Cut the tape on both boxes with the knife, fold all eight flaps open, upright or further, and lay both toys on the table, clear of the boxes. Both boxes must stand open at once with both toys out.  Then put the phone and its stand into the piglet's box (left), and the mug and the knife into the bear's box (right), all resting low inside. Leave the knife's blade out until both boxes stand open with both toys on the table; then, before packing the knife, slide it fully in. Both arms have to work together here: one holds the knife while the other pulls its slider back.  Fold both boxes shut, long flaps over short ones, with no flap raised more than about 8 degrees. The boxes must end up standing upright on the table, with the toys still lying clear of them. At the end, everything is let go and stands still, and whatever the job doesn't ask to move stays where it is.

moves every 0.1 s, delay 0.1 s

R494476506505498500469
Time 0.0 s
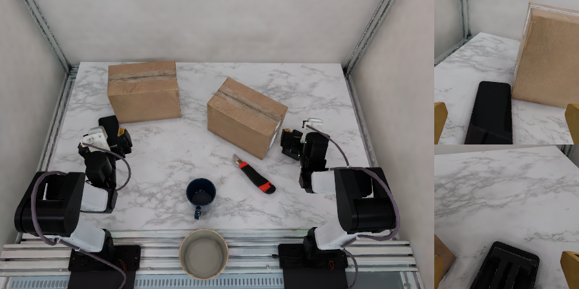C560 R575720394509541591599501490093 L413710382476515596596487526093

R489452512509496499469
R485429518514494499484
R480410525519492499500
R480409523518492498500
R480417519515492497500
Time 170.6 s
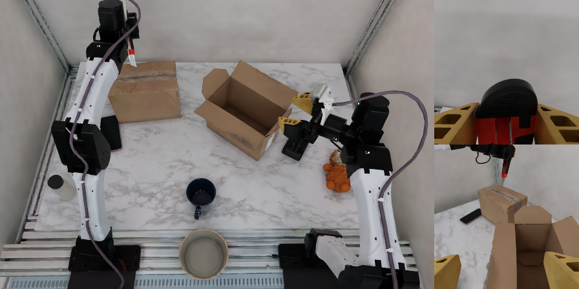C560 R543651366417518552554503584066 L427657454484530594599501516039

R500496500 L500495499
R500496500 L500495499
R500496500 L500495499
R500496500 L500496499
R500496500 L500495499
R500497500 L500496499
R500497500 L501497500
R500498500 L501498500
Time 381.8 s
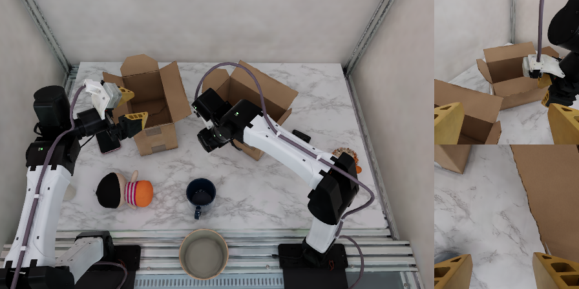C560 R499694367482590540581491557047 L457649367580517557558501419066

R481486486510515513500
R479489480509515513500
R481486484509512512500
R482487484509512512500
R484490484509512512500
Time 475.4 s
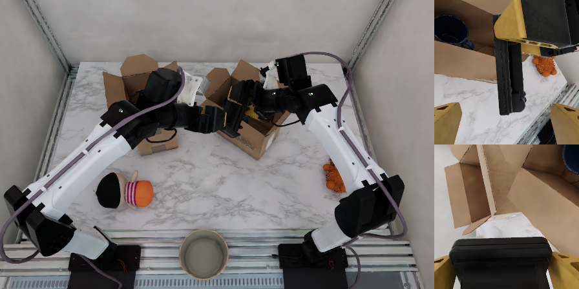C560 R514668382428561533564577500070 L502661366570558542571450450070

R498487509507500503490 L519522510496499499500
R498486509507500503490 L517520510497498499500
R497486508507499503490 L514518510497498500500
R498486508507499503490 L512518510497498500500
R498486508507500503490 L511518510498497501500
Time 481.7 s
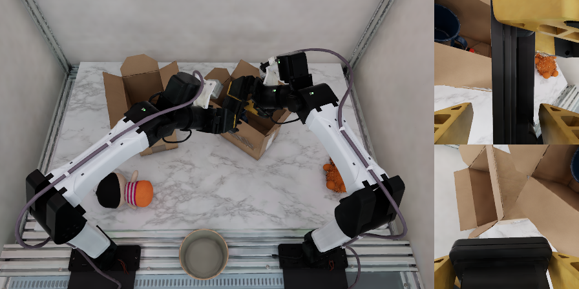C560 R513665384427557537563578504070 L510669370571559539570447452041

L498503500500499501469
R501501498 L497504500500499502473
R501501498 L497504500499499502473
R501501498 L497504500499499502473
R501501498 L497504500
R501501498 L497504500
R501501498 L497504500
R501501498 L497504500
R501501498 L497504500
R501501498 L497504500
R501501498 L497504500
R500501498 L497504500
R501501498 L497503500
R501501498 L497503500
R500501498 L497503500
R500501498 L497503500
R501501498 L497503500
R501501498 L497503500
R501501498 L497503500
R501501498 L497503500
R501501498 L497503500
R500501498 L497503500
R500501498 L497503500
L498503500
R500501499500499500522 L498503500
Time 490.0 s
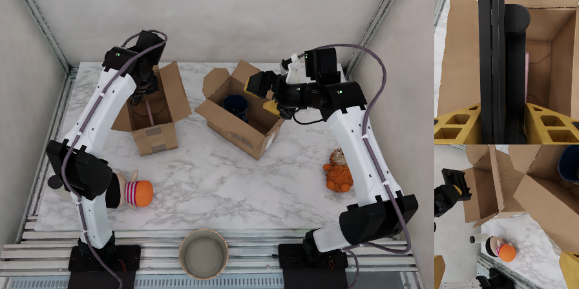C560 R525656379426556537562578505091 L441677399470583547592513536028

L506498504502500496490
L506498503502501497490
L506498503502501497490
L506498503502501497490
L506498503502501497490
L506498503502501497490
L506498503502501497490
L505498502501500497490
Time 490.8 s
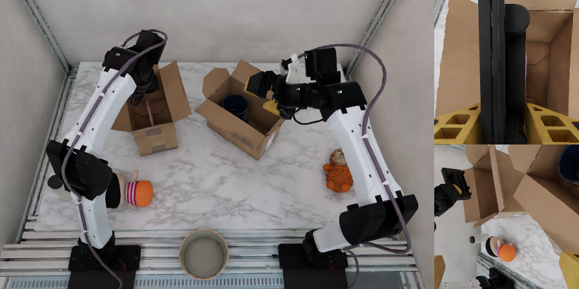C560 R525656379426556537562578505091 L442676400471583548593512536028

L504499501
L503499500
L502500500
hold
L502514502498499498490
L502528505496497496490
L501539505493497496490
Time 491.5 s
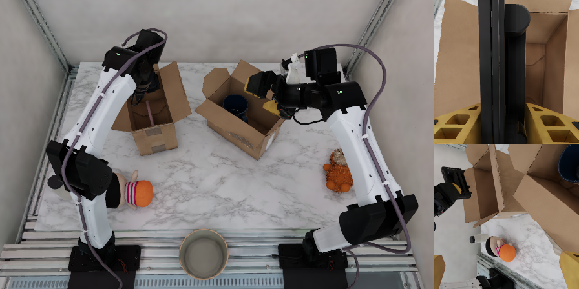C560 R525656379426556537562578505091 L443677401473583549593509536028

L500546504491497497490
L496547505490499498490
L492545505490501499490
L489543505490501499490
L489543505490502499490
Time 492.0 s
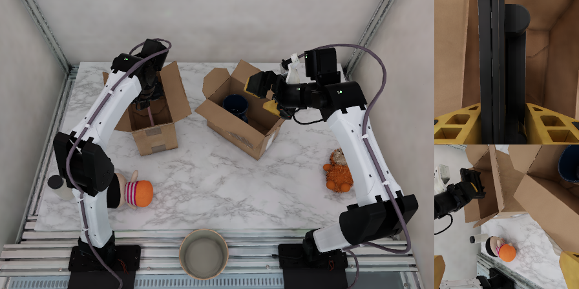C560 R525656379426556537562578505091 L443691402475588541593510536028

L491543504490503500490
L492543502490503500490
L494539500493503500490
L495534498495503500490
L495532498497502500490
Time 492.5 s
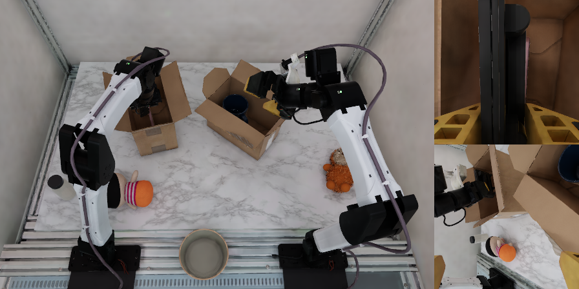C560 R525656379426556537562578505091 L440704404476591534593512535028

L495529499
L496525500500502499490
L497522500500502498490
L502515501500503496490
L505510502501504495490
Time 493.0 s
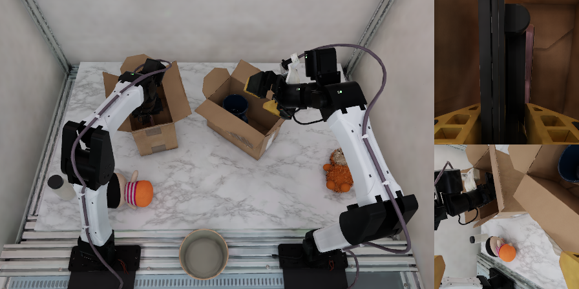C560 R525656379426556537562578505091 L440714403477591533593511534028

L508508502501504494490
L509509500501505494490
L504510498500504495490
L500511497499503496490
L494511496499502499490
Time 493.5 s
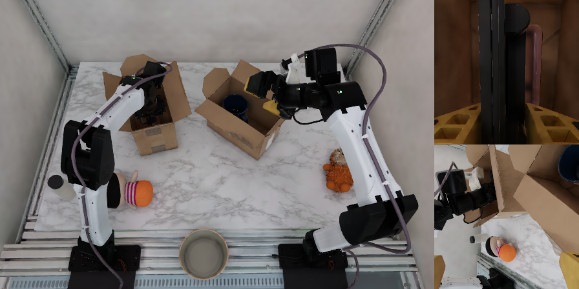C560 R525656379426556537562578505091 L443717405483592536595505532028

L490511496
L488514495499501501490
L488514495499501502490
L491514496
L493514497
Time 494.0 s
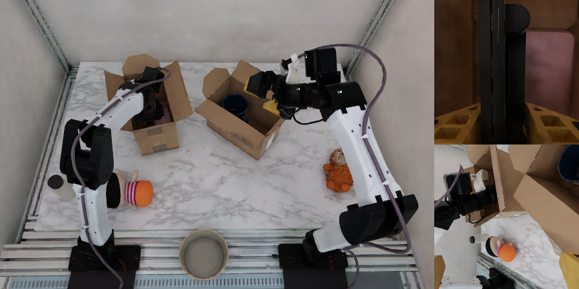C560 R525656379426556537562578505091 L442723404484592535595505532028

L493513497499501502490
L493513497
L493513497
L492517495497501502490
L492516494497501502490
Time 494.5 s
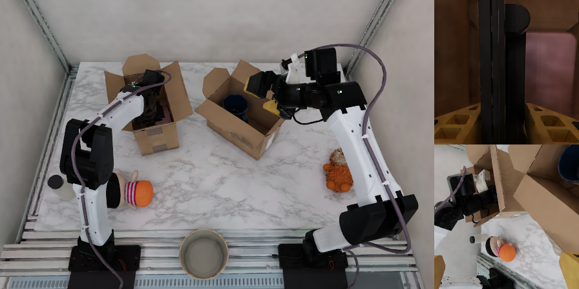C560 R525656379426556537562578505091 L442725405484591537595504531028

L494512493496501502490
L497508492496501502490
L497507493496501502490
L496507493496500502490
L495507493496500502490
L495508493496500502490
L495507493496500502490
L495507493496500502490
L495507493496500502490
L495507493496500502490
L495507493496500502490
L496507493496501502490
L496507493496501502490
L497506493497501501490
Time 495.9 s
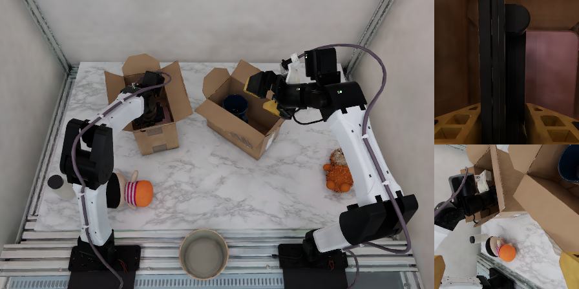C560 R525656379426556537562578505091 L442726405484591537595504531028

L497506493497501501490
L497506493497501501490
L497506493497500501490
L497506493497501501490
L497506493497501501490
L497506493497501501490
L497506493497501501490
L497506494497501501490
L497504495497500501490
L498502497
L498502497
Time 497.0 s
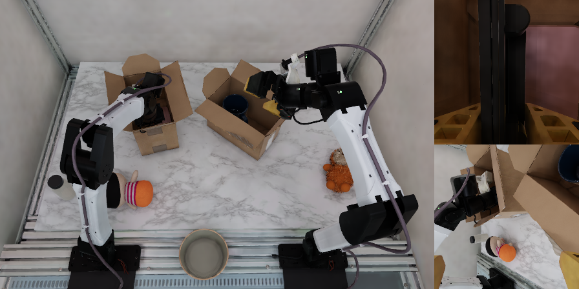C560 R525656379426556537562578505091 L442727404484592536595505531028

L498502497
L498502497
L498502497498500501515
L498501497499500501515
L498501499499500501514
L498500499
L498500499
hold
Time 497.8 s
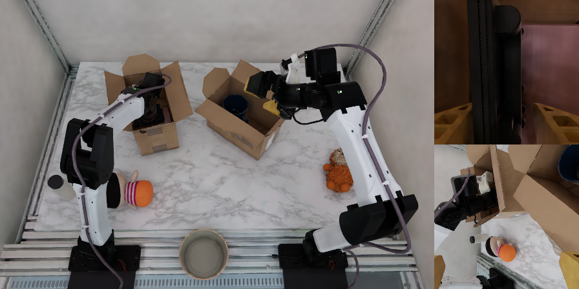C560 R525656379426556537562578505091 L442727404484592536595505531042

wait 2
L504489496500499502500
L510477492500499504500
L513468491502499503500
L515462492504499502500
L515459493506501497500
L515452495508502493500
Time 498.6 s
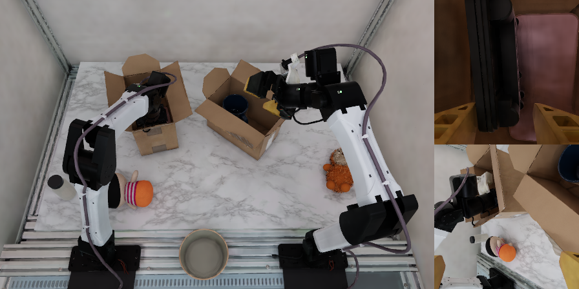C560 R525656379426556537562578505091 L444724401480593532595511529042

L512445497507501492500
L512442497506499491500
L512446495502499492500
L511453490498499494500
L510455486497500495500
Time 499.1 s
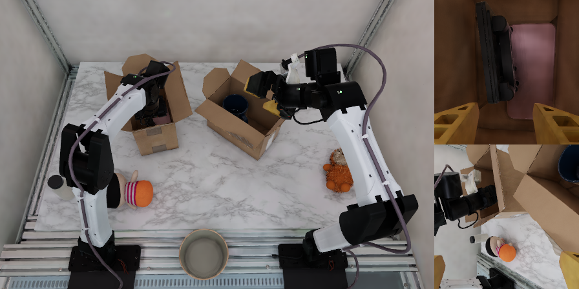C560 R525656379426556537562578505091 L445711401482592534596508528042

L510457485497501495500
L510459484499501495500
L511458485501501494500
L510463502506504490460
L510465519510507485460
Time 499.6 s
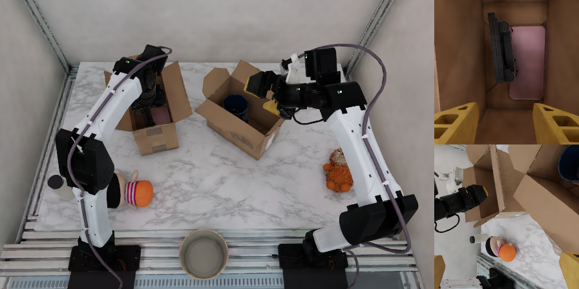C560 R525656379426556537562578505091 L446697399484593533596506527031

L510471524511508484481
L505468534515510484500
L505467542518512483500
L508467543519512484500
L506461550523515484500
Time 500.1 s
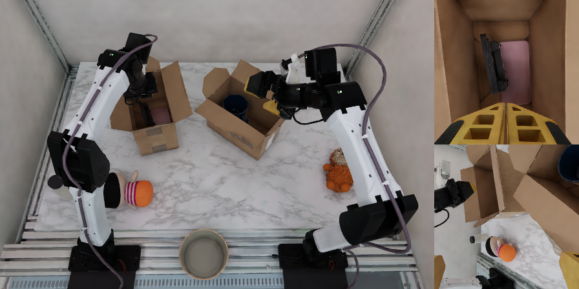C560 R525656379426556537562578505091 L444690406498591541597492521000

L505459554525517484500
L501457557527519485500
L497454557530520486500
L496453554531522488500
L496451552533523490500
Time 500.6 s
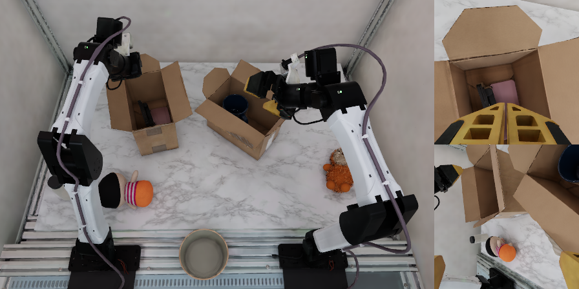C560 R525656379426556537562578505091 L437681421516580558597477505000

L495451551534524493500
L493453549535524495500
L492457546535524497500
L491461544536524498500
L491467541536525500500
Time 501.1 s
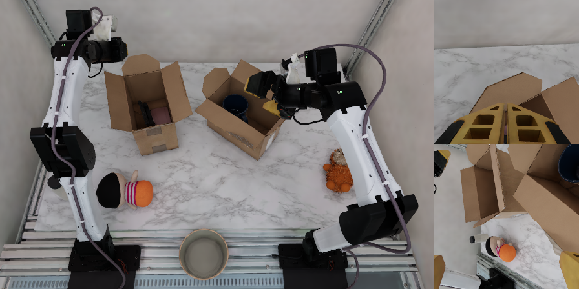C560 R525656379426556537562578505091 L427674437532561572594474480000

L491472539536526501500
L492481536536527502500
L493488534536527503500
L497498528534526504500
L501502524533526504500
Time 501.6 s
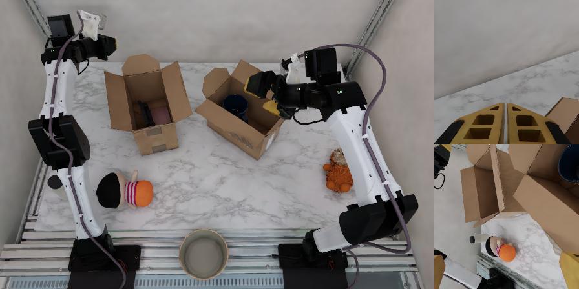C560 R525656379426556537562578505091 L418678450548542577587483455000

L505498517530523504500
L508496512527521503500
L509493508525518503500
L509490506523516502500
L508490504521514502500
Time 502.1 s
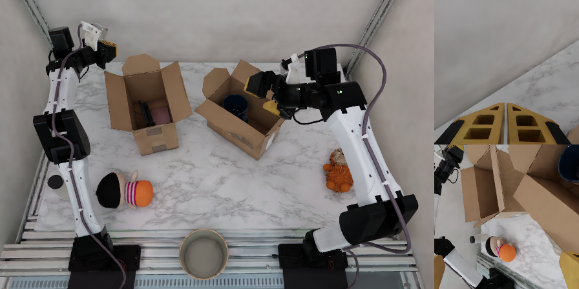C560 R525656379426556537562578505091 L416689456561530574578495438000

L507492503518513501500
L506493503516511501500
L505493502514510501500
L505491502514510501500
L505489501514509501500
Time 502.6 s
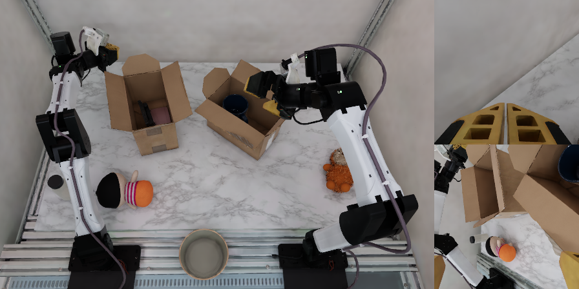C560 R525656379426556537562578505091 L416693458566525571573501432000

L507487500511508500500
L510487499508507499500
L510487499507506499500
L510487499507506499500
L510487499507506499500
L510487499507506499500
L509487499507506499500
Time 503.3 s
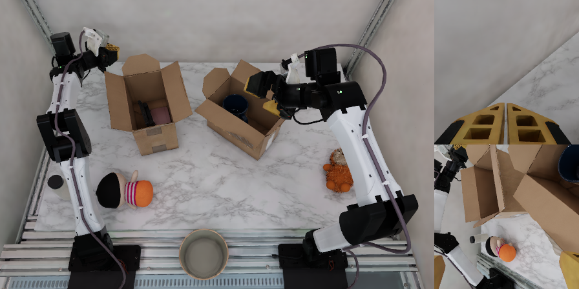C560 R525656379426556537562578505091 L416694458567524570572503430000

L507488500507505500500
L505490500506504500500
L504493500505503500500
L503495501504502500500
L503496501504502500500
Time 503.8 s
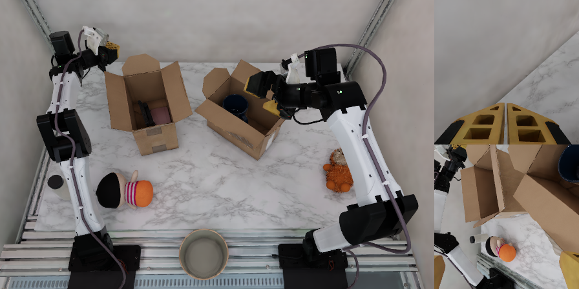C560 R525656379426556537562578505091 L417691458569521569570505429000

L503496501504502500500
L503496500504502500500
L503497500503502500500
L503497500503502500500
L503498500503502500500
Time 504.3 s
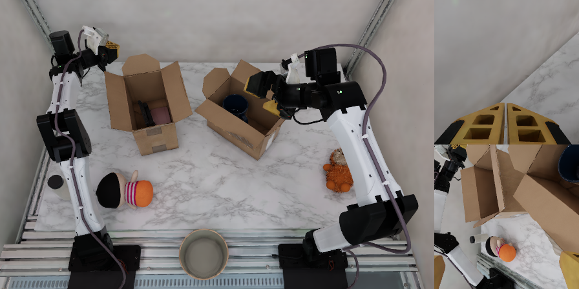C560 R525656379426556537562578505091 L417691458569521570570506429000

L503498500503502500500
L503498500503502500500
L503498500503502500500
L503498500503502500500
L503499500
L503500500
L502502500
L502503500
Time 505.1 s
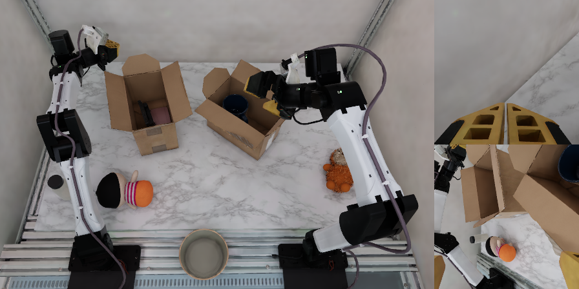C560 R525656379426556537562578505091 L417690458570519569569509428000

L502504500
L501504500
L511508506
L521512512
L527515515
L529514516499498499500
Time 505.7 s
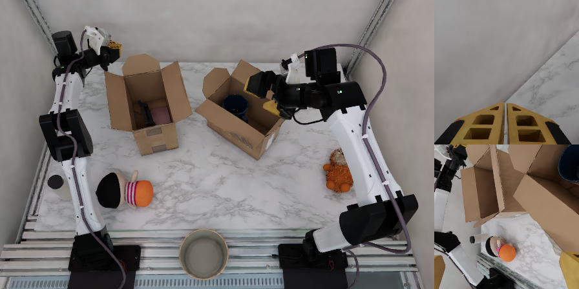C560 R525656379426556537562578505091 L420692459571518568567509427000

L521506508494495500500
L512499500490492502500
L503491492488491503500
L500486484485490503500
L499475477486490503500
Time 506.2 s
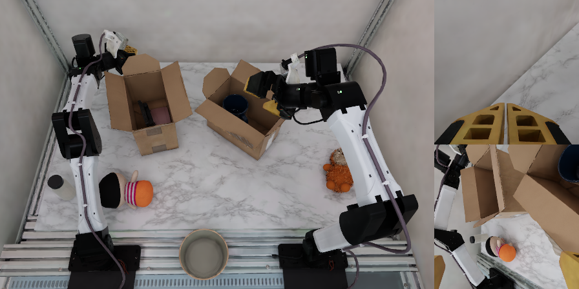C560 R525656379426556537562578505091 L430700461571524566568503426000

L502462474488491504500
L506460471488491504500
L508464470486491503500
L509470469488492502500
L509473470492493502500
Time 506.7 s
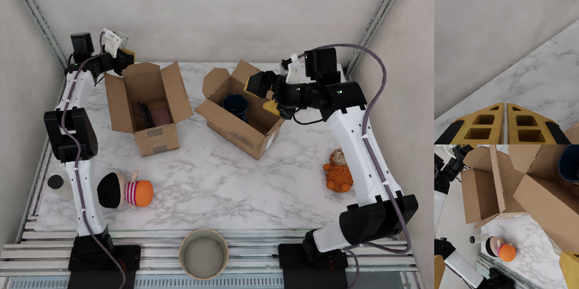C560 R525656379426556537562578505091 L431696454564536567574495432000

L508475470496494504500
L505474471499494506500
L504473473500492512500
L502473475501489518500
L502471477504488524500
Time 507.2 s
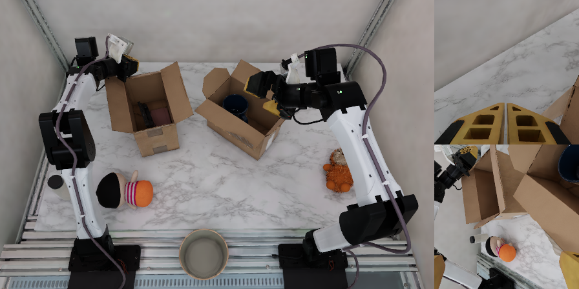C560 R525656379426556537562578505091 L435696445559545567577494436000

L501473477504487527500
L498475478504486528500
L494478478504484529500
L491480477504483529500
L489479476504483529500
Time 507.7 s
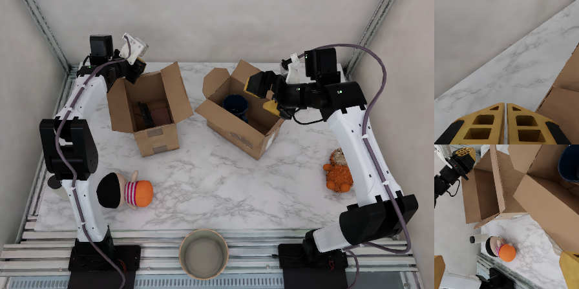C560 R525656379426556537562578505091 L440691439538556574581519444000

L489478477505486523500
L488478477507488517500
L487485477506490510500
L488489479506491506500
L491490484507493503500
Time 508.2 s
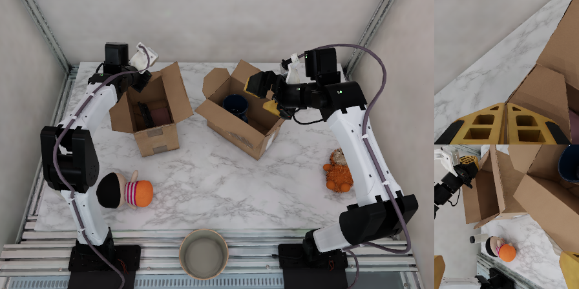C560 R525656379426556537562578505091 L441693432519562576580535451000

L493491487507494502500
L495491490508495501500
L495491493508495500500
L495495494506495500500
L495501494503495501500
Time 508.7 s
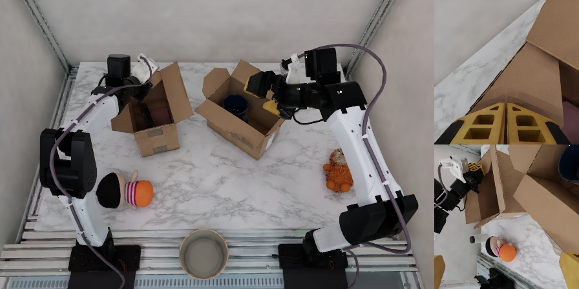C560 R525656379426556537562578505091 L441698428517559579580538454000

L495505494501495501500
L494509493499495501500
L494509492498495501500
L494509491497495501500
L493509491496495501500
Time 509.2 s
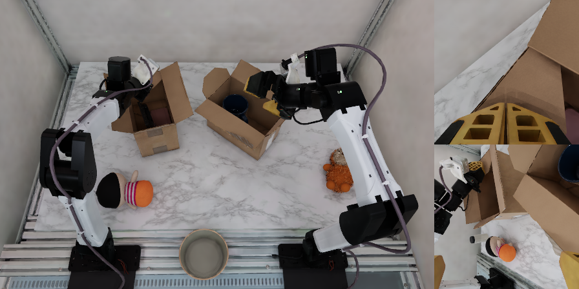C560 R525656379426556537562578505091 L441698429518555581580540455000

L493509490496495502500
L493495489496495502500
L493482487495495502500
L493473487495495502500
L493463487496495501500
L493454489499495501500
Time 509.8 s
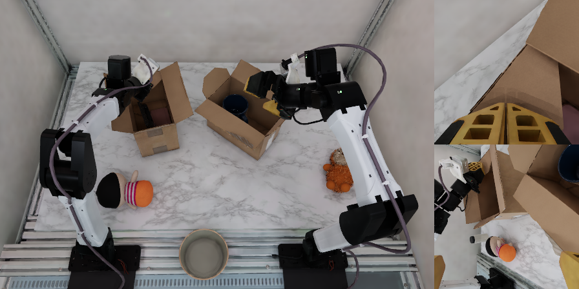C560 R525656379426556537562578505091 L441698429517559579580539454000

L493449489501495501500
L492457490502495501500
L491467491502496501500
L491473491502496501500
L491475491502496501500
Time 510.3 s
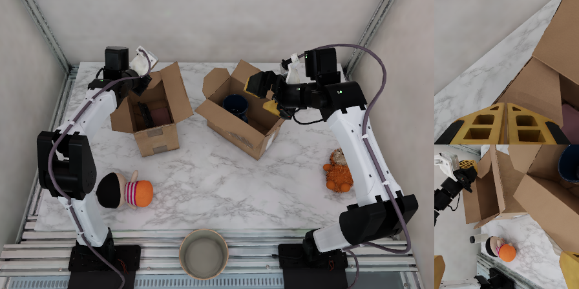C560 R525656379426556537562578505091 L441692429517560578580538453000

L492474492503496501500
L491473493503496501500
L492473493503496501500
L492473493503496501500
L492472494504496501500
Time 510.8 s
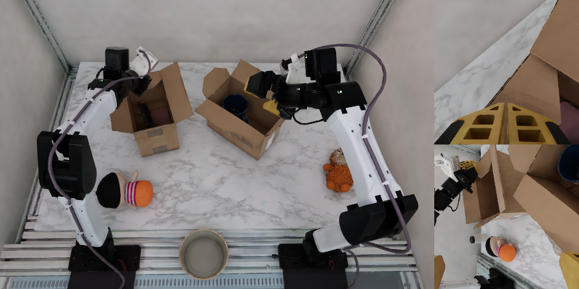C560 R525656379426556537562578505091 L441692428517561577580538453000

L492472494504496501500
L492472494504496501500
L492472494504496501500
L492471494504496501500
L492471494504496501500
L493472495504496501500
L493475495504496501500
L493477495504496501500
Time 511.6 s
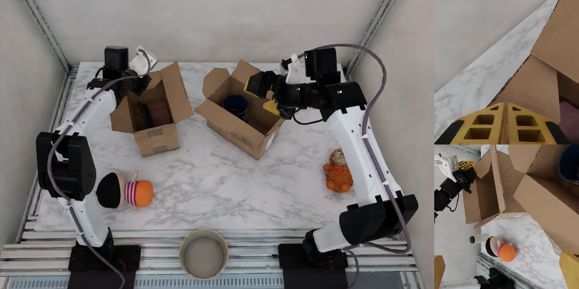C560 R525656379426556537562578505091 L441691428517561578580538453000

L493477495503496500500
L494477495503497500500
L494477494503497500500
L494477495504497500500
L495477495504497500500
L495477495504497500500
L495477495504497500500
L494477495504497500500
L494477495504497500500
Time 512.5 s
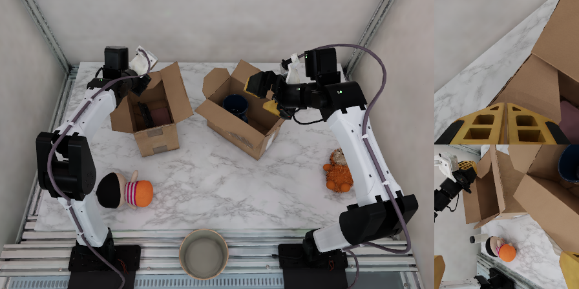C560 R525656379426556537562578505091 L441691428517561578580538453000

L495480495503497500500
L495486496502497501500
L496490497501497501500
L496490497501497501500
L495490497
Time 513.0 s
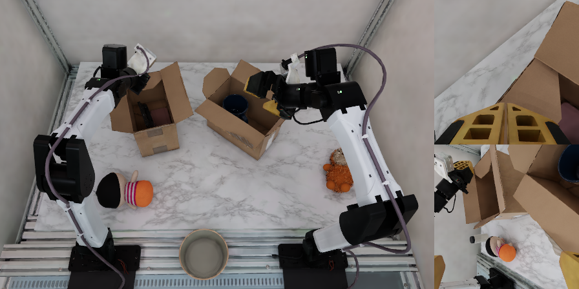C560 R525656379426556537562578505091 L440688427516559579580539454000

L495490497
L495490497
L504487485500497500500
L512484473499497500500
L520483462499497500500
L519490464498498500500
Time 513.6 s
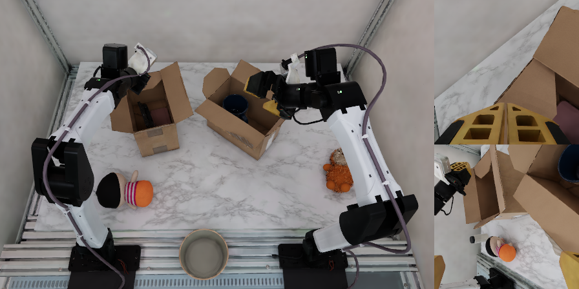C560 R525656379426556537562578505091 L442684424515558580580540456000

L515500463496497500500
L510507462494495500500
L511510457493495501500
L509507464494496501500
L508504463496496500500
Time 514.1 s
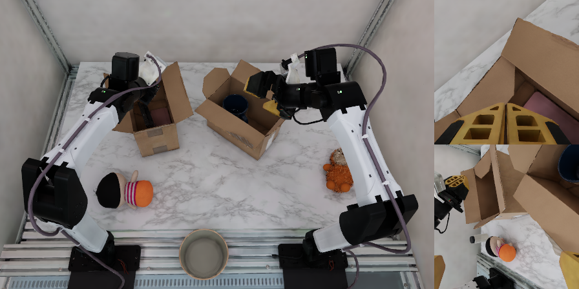C560 R525656379426556537562578505091 L452679411516559579580540455000

L506505461496495500500
L506508454495495501500
L505507465496496501500
L501508464497496501500
L498511462497495501500
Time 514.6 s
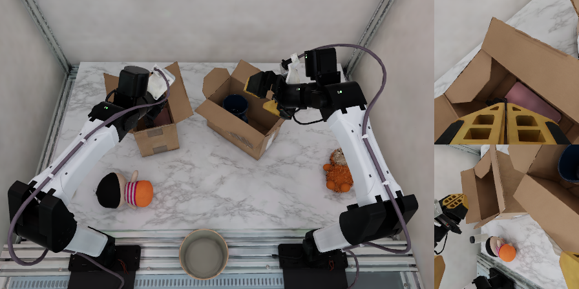C560 R525656379426556537562578505091 L458675397517559579580539454000

L499514454496495502500
L500510464497496501500
L496510465498495501500
L492514463497495502500
L491518456497495503500
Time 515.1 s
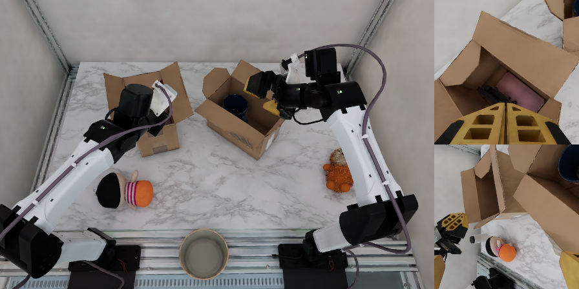C560 R525656379426556537562578505091 L460675383516558580580539455000

L494514465497496502500
L490517466498495502500
L487523466498494502500
L487526468497495503500
L491525483499496501500
